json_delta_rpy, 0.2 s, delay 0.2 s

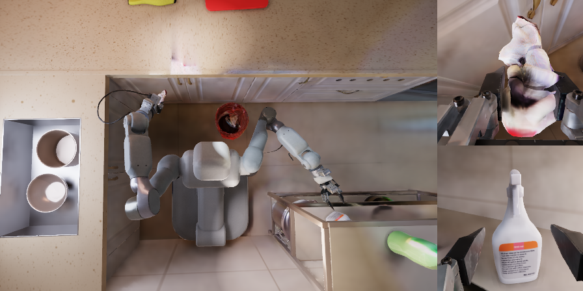R -237 -703 703, -87 -49 -4, -49 87 1, 68. L 370 273 725, 58 -17 -80, -46 -87 -15, 34. Camera 20 8 1942, 8 -4 -100, -3 -100 4

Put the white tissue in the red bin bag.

{"right": {"grip": 0.68}, "left": {"position": {"x": 1.7, "y": -22.3, "z": -19.0}, "rotation": {"roll": 1.1, "pitch": 0.6, "yaw": -2.0}, "grip": 0.27}}
